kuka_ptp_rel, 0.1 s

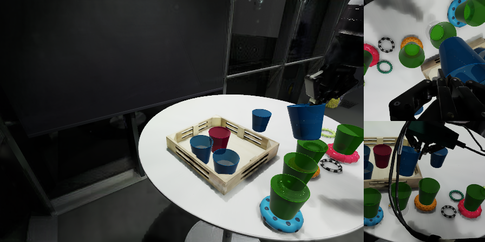R joints 5 -11 2 -143 6 139 22, 480 67 238, 14 10 -98, 31 94 14, 6. Camera 286 563 448, 76 -42 -49, -51 -86 -4

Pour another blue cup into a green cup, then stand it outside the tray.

PTP_REL {A1 -0.45, A2 -1.31, A3 -0.57, A4 -1.56, A5 0.02, A6 -0.65, A7 -0.14}
GRIP(0.0)
